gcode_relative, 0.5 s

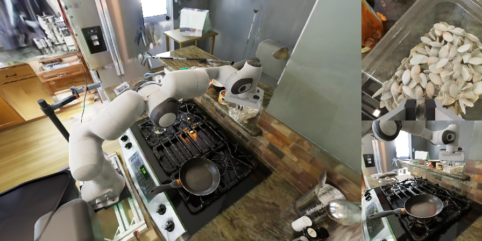R 796 -72 239, 7 3 -100, 53 -85 1, 8. Camera 109 -512 872, 38 60 -71, 85 -53 0

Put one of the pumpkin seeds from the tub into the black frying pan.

G91 G1 X-60.6 Y-11.8 Z40.8 A0.0 B0.0 C0.0 S4.1
